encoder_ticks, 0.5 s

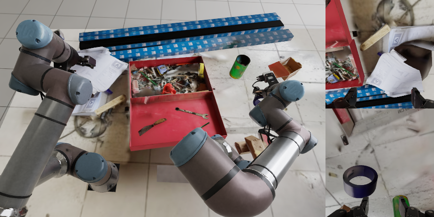R joints 41 -120 140 -138 -73 -29, 397 -459 226, 52 -16 -84, 28 96 -1, 53. L joints 73 -127 113 -102 -81 -15, 371 388 410, 46 2 -89, -1 100 2, 88. Camera -168 24 1023, 50 2 -87, 5 -100 1
2510,681,3644,473,1218,1722,53,2877,608,3331,887,1125,1879,88

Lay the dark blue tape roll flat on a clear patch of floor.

2521,845,3738,165,1184,1824,53,2877,608,3331,887,1125,1879,88
